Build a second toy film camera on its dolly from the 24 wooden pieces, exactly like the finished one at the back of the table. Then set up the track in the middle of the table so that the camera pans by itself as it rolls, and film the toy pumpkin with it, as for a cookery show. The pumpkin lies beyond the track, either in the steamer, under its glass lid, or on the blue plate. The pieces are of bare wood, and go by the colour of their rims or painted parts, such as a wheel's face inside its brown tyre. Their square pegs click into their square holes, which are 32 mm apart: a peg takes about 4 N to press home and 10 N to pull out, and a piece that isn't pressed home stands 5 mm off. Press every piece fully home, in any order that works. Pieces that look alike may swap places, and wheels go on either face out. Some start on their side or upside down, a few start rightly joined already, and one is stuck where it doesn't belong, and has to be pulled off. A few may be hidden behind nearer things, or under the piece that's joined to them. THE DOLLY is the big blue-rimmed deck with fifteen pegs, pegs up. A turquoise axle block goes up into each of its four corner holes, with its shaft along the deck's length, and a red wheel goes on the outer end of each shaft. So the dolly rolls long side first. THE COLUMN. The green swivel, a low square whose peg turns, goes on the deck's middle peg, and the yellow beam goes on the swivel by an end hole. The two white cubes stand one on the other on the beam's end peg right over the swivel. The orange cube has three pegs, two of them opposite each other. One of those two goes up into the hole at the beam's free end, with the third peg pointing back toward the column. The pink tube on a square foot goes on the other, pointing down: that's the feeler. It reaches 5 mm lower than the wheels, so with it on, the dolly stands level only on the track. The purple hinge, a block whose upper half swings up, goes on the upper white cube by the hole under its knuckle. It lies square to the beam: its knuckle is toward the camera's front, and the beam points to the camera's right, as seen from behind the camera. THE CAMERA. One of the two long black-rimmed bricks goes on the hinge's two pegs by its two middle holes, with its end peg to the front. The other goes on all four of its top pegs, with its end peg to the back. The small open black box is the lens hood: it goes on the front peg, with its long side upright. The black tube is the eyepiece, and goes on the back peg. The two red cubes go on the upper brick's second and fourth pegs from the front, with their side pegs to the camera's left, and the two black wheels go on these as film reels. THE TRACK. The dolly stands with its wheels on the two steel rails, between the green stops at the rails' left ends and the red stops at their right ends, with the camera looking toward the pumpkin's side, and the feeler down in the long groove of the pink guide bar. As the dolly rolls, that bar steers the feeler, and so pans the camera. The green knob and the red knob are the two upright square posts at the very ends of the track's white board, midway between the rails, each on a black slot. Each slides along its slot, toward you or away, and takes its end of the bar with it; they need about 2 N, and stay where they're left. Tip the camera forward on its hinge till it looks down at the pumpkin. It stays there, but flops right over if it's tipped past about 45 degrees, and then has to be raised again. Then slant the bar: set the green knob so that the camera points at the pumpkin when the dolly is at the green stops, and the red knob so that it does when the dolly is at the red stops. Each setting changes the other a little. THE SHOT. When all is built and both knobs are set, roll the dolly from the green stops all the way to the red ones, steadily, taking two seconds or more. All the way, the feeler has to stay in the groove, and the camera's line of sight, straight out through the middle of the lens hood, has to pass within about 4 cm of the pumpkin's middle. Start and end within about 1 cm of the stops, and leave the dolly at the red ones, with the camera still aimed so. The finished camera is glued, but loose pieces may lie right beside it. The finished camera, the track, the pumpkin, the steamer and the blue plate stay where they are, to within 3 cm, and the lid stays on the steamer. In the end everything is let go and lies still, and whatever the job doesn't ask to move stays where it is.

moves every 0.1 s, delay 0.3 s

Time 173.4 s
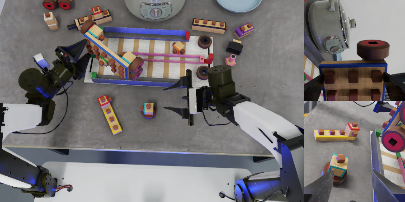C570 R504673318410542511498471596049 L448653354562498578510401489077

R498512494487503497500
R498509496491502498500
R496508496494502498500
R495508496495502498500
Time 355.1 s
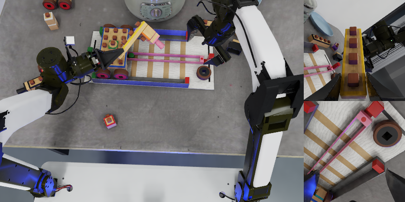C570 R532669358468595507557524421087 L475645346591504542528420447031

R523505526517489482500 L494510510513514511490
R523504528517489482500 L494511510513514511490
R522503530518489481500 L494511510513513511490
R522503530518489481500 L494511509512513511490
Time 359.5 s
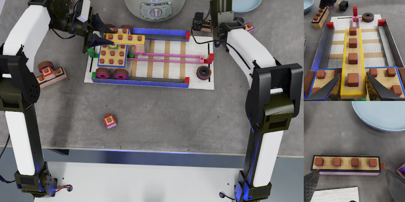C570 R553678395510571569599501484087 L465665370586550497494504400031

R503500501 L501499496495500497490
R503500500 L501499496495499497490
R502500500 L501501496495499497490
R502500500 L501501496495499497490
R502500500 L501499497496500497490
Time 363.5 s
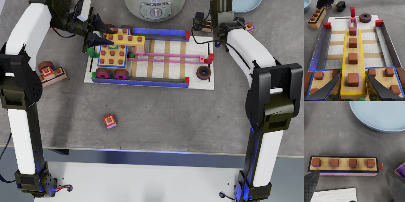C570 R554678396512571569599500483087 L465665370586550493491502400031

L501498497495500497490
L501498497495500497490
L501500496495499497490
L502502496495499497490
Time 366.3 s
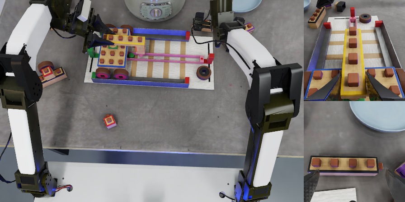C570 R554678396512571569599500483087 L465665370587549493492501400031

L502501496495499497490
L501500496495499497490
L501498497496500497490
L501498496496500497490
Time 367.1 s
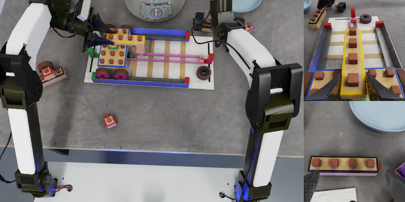C570 R554678396512571569599500483087 L465665370587549493492501400031

L501499496495499497490
L501498496495500497490
L501498496495500497490
L501498497496500497490
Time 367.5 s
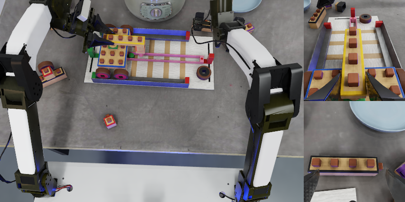C570 R554678396512571569599500483087 L465666370587549493492500400031

L501501496495499497490
L501501497495499497490
L501500497495499497490
L501499497496499497490
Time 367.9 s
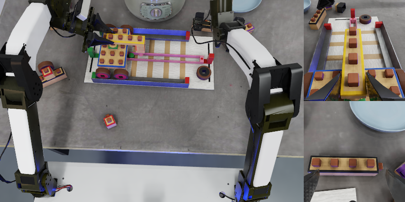C570 R554678396512571569599500483087 L465665370587549493492501400031

L502500497495499496490
L502500496495500496490
L501501496495500496490
L501502496495499496490
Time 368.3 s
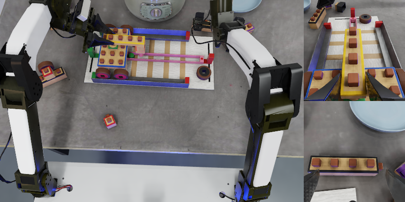C570 R554678396512571569599500483087 L465666370587549493492500400031

L501503496495499497490
L501503496495499497490
L501501496495500497490
L500501496495500497490
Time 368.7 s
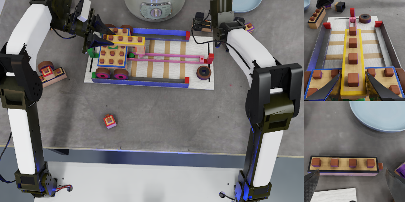C570 R554678396512571569599500483087 L465666369587549493492500400031

L500501496496499497490
L501502496495499497490
L502501497495499498490
L502501497495499498490
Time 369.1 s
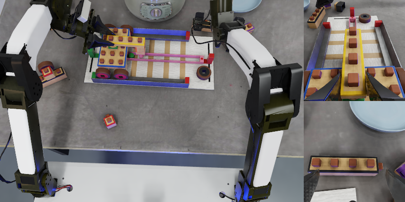C570 R554678396512571569599500483087 L465667369587548493492500400031

L502501499495499498490
L501501500496500498490
L500501499495500498490
L498503497495500498490
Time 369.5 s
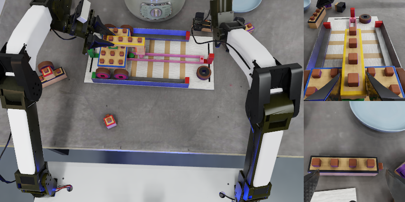C570 R554678396512571569599500483087 L465667369588548493492500400031

L497503495495499498490
L498502494495499498490
L499501493495499498490
L500501492495500499490
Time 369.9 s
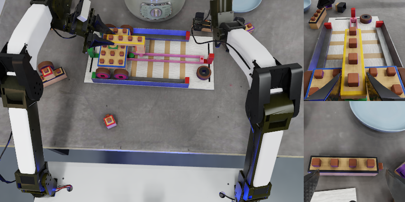C570 R554678396512571569599500483087 L465667370588548493492500400031

L502501493496500499490
L503501494496500498490
L503501497496499498490
L503501498495499498490
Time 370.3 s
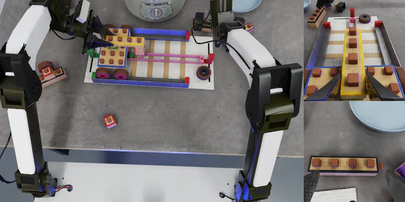C570 R554678396512571569599500483087 L465667369588548493492500400031

L502502498495499499490
L500503498495500499490
L499506498495500500490
L499509496494499500490
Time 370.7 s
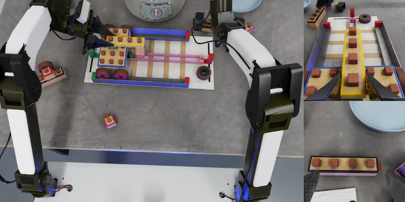C570 R554678396512571569599500483087 L465667369588548493492500400031

L499509495494499500490
L498512495493499501490
L497515495493499503490
L497516495493499504490
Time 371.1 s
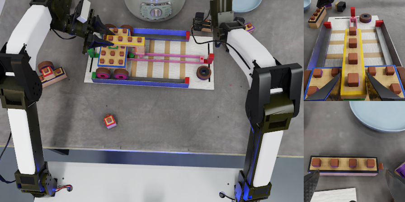C570 R554678396512571569599500483087 L465667370588548493492501400031

L496518495493499504490
L496521495493500505490
L495522495493500506490
L495525494493499507490
L494528494492499508490
L493529495492499509490
L492531494492499510490
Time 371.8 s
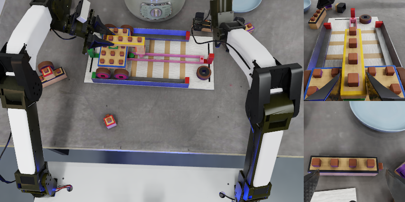C570 R554678396512571569599500483087 L465667370588547493492501400031

L492534494491499511490
L491536494491499511490
L490538494491499512490
L489541494491499513490
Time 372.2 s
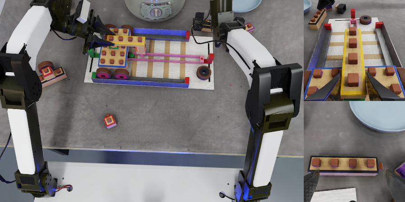C570 R554678396512571569599500483087 L465667369588546493492501400031

L500500500500500500490
hold
L500505499
L499505499
L499505499
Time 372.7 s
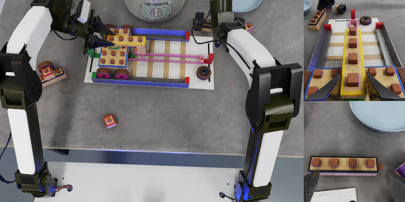C570 R554678396512571569599500483087 L466667370588546493492501400031

L499505499
L499505499
L499503499
L499501499
L500497498
L500493497496500499490
L500493497496500500490
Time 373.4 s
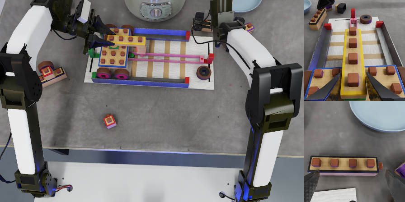C570 R554678396512571569599500483087 L466667370588547494492502400031

L500494496496500499490
L500497496496500499490
L501498497496500498490
L501499497497499498490
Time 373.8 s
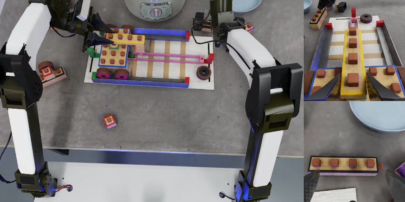C570 R554678396512571569599500483087 L465665370587550494492502400031

L501499497497499498490
L502498497497500498490
L502496498498500497490
L502496498498500497490
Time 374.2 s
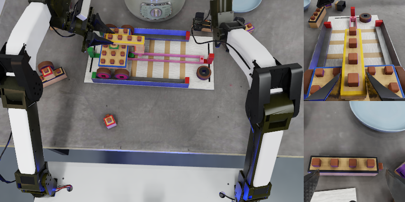C570 R554678396512571569599500483087 L465665370586550493492500400031

L502497497497500497490
L502497497497500497490
L502497497497500497490
L502497497497500497490
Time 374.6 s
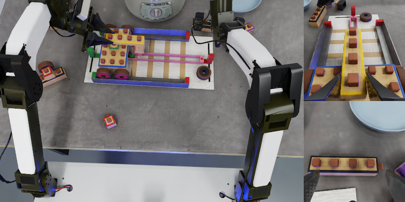C570 R554678396512571569599500483087 L465665370586551493492501400031

L502498497497500497490
L502498497497500497490
L502498498498500497490
L502498497497500497490
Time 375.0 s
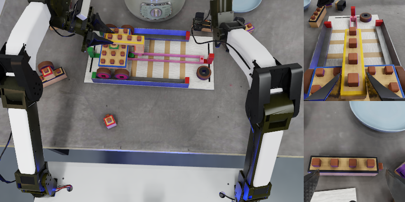C570 R554678396512571569599500483087 L465665370586551493492501400031

L502498497497500497490
L502498497497500497490
L502498498497500497490
L502498498497500497490
L502498497497500497490
L502498497498500497490
L502498497498500497490
L502498497497500497490
L502497497498500497490
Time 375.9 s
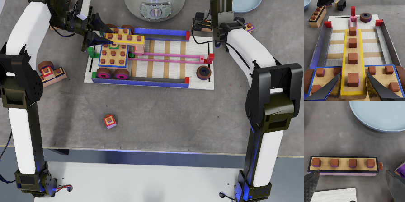C570 R554678396512571569599500483087 L465665370586551493492500400031

L502496497498500497490
L502496497498500497490
L502496497498500497490
L502496497498500497490
L502496497498500497490
L502496497498500497490
L503496497498500496490
L504495498498500497490
L504496499
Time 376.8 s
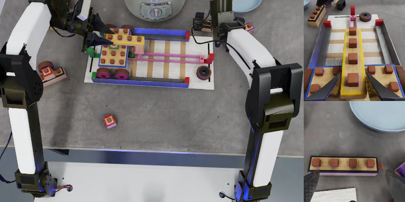C570 R554678396512571569599500483087 L465665370586550493492500400031

L505497499499500497490
L505498499
L503499499
L502498500
